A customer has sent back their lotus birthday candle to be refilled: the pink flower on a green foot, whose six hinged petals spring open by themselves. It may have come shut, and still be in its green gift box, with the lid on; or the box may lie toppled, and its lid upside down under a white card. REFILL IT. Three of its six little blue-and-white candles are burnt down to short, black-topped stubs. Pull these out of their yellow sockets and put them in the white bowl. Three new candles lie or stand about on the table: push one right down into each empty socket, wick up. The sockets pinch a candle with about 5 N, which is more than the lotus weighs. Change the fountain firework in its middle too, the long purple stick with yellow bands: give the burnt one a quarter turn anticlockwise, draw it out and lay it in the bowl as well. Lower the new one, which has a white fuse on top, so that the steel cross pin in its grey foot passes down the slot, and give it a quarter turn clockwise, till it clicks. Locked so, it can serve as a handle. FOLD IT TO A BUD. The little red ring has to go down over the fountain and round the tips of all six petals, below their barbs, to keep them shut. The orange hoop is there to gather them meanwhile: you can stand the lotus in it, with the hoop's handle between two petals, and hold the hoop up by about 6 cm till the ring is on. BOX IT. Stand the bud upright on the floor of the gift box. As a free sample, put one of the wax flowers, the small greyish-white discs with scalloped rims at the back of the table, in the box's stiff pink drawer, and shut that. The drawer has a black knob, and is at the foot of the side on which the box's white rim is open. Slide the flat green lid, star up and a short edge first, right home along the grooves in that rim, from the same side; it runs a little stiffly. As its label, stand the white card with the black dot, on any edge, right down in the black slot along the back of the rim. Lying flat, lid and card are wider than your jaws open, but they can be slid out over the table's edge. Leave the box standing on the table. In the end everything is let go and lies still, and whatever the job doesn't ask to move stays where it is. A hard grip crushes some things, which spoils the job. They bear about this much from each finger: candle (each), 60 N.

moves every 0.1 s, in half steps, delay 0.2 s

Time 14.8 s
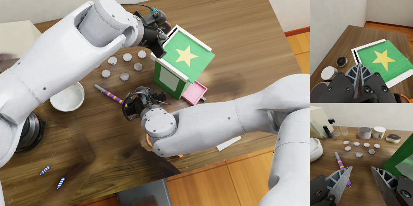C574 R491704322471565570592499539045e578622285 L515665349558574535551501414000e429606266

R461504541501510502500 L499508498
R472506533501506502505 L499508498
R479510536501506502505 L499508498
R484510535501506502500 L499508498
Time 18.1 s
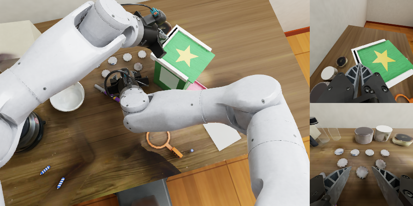C574 R480712341479565573596500527049e561629287 L515665349558574535551501414000e429606266

R502522494 L499508498
R501518496 L499508498
R499514496 L499508498
R499514496 L499508498
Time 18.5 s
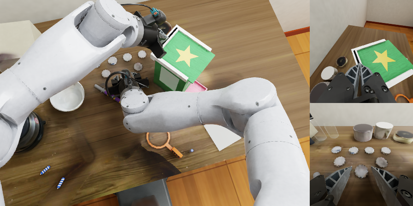C574 R481716341480565574596500527046e559631286 L515665349558574535551501414000e429606266

R499510496 L499508498
R501510498 L499508498
R501512498 L499508498
R501512498 L499508498
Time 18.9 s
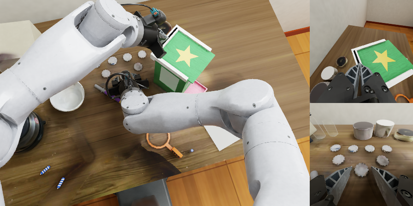C574 R481717341480565574596500527046e558632286 L515665349558574535551501414000e429606266

R499508496500500500460 L499508498
R499504496502500501460 L499508498
R501502496500500500467 L499508498
R501504496498500499467 L499508498
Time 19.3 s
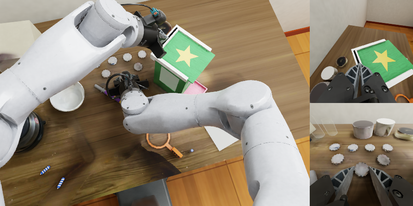C574 R480719341480564574596500526034e558633285 L515665349558574535551501414000e429606266

R501502498500500500467 L499508498
L499508498
R501502498 L499508498
R501504496 L499508498
R501504496 L499508498
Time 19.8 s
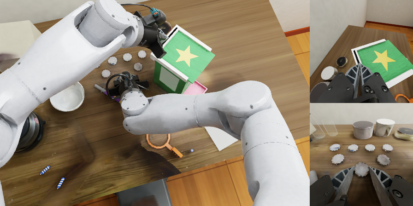C574 R480719341480564574597500526034e559632285 L515665349558574535551501414000e429606266

L499508498
L499508498
L499508498
L499508498
R505462483498496499490 L499508498
R509422467 L499508498
R515424461502492501490 L499508498
R522448452502490501490 L499508498
R531466444500490500490 L499508498
R517478470 L499508498
